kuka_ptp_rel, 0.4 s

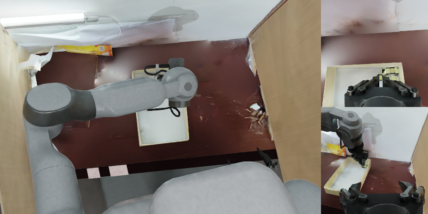R joints 9 -70 -146 140 6 29 10, 125 -219 222, 85 13 -51, 14 -99 -2, 89. L joints -6 -84 81 -82 -133 8 -69, 435 -83 24, 36 3 -93, -17 -98 -9, 8. Camera 123 16 1340, 16 -4 -99, -23 -97 0

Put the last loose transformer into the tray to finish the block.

L: PTP_REL {A1 0.64, A2 0.10, A3 -1.17, A4 0.24, A5 0.42, A6 0.82, A7 -0.08}
L: GRIP(23.4)
